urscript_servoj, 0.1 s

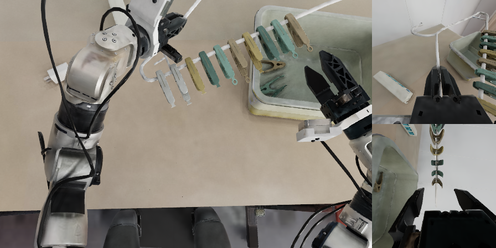R joints -36 -46 -24 25 -41 -58 28, 388 -208 228, 84 54 -3, -4 13 99, 64. L joints -85 21 -13 33 -29 66 -20, 463 23 208, 68 -55 -48, -59 -80 8, 6. Camera 151 12 701, 24 -2 -97, 7 -100 4
servoj([-0.6340, -0.8105, -0.4213, 0.4304, -0.7088, -1.0179, 0.4835]) # right
rq_move(54) # right
servoj([-1.4861, 0.3695, -0.2187, 0.5676, -0.5053, 1.1572, -0.3498]) # left
rq_move(237) # left

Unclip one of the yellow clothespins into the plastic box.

servoj([-0.6364, -0.8119, -0.4191, 0.4381, -0.7110, -1.0263, 0.4803]) # right
rq_move(52) # right
servoj([-1.4836, 0.3610, -0.2140, 0.5504, -0.5074, 1.1703, -0.3324]) # left
rq_move(255) # left
